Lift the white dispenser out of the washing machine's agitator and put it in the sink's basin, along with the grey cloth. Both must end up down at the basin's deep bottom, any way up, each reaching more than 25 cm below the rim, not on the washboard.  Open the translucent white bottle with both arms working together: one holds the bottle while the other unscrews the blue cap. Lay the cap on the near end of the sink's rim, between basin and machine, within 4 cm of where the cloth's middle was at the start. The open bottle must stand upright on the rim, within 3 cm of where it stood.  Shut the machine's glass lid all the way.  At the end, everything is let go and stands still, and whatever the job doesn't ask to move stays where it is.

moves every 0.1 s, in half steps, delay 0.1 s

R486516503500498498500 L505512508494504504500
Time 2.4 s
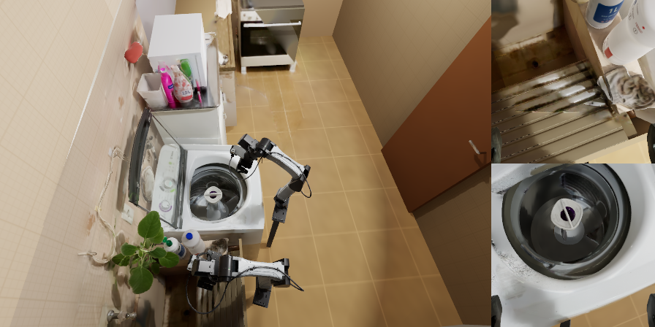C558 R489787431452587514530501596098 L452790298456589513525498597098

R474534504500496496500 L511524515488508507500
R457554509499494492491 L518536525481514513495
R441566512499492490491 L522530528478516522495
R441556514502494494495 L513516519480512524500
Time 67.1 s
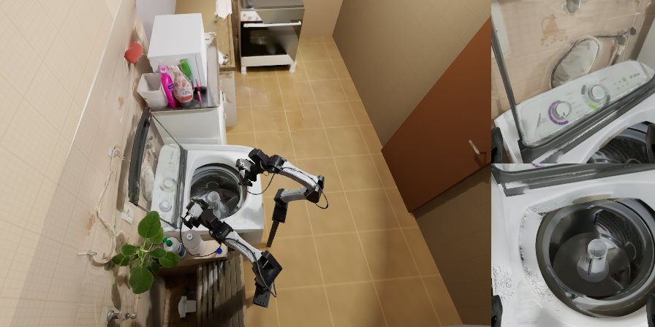C558 R489798417428569503510507599097 L423790370420524555554489584097

R538482519503510486500 L407404517507492538500
R529486512503506488500 L430414507506494532500
R529486512503506488500 L428422501504492528500
R531486512503506488500 L421426496504488526500
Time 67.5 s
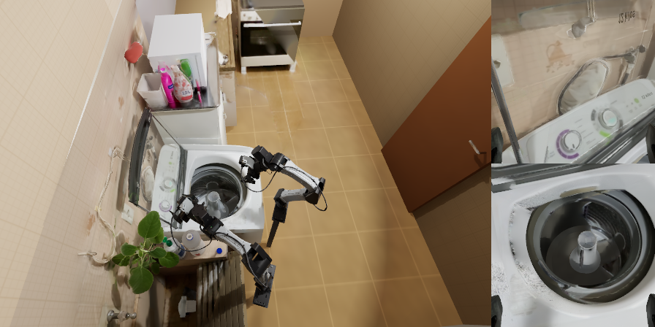C558 R495795420431572509517504598097 L410786375417516553553495585097

R533482518503510488500 L407424495504484528500
R527484512501506488500 L423434490504486524500
R523488510501506488500 L435442483503488520500
R521492509501504490500 L442440478503490518500
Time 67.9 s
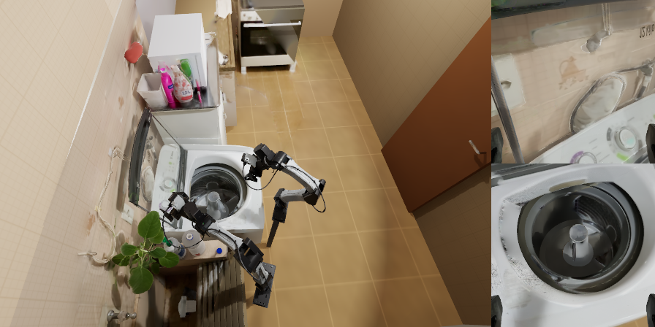C558 R498793423435575513523503597097 L398785376413512548548498588097

R521490509501504490500 L444438476503492518500
R519488507501502492500 L450446476503492516500
R514486505502502494500 L458454479503494512500
R512490503502500494500 L465458483503496512500
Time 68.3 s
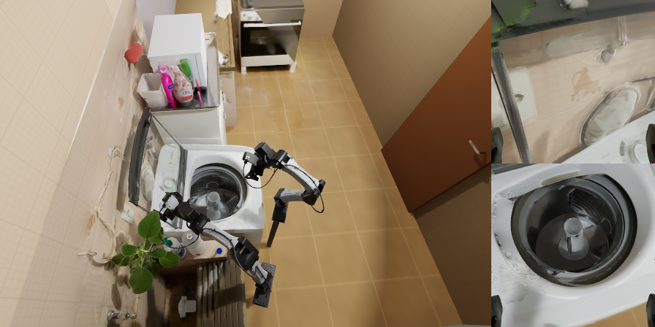C558 R501792425438577516526501597097 L391782374411509545545499589097

R512492501 L469458484501496510500
R510490503502500494500 L471460484501496510500
R510488503 L471460484501496510500
R508488503502500496500 L471466482501496508500
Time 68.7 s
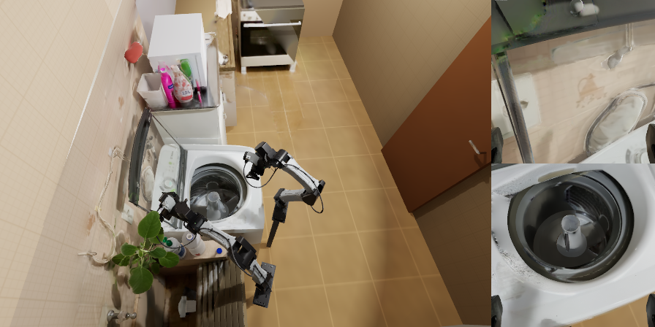C558 R502792425439578516527501596097 L388781374410507544544499590097

R508490501 L475470482498496506500
R506490500 L481470483498498506500
R506490498 L487470485498498506500
R504490498 L489470487498498506500
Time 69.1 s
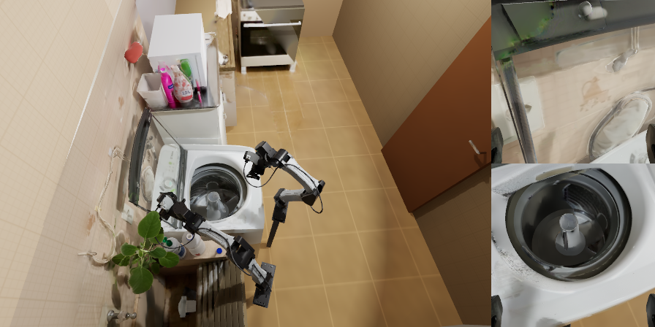C558 R502792426440578517528500596097 L386781374410507543543499590097

R504490498 L489470487498498506500
R502492498 L489470487498498506500
L491474487
L495486492
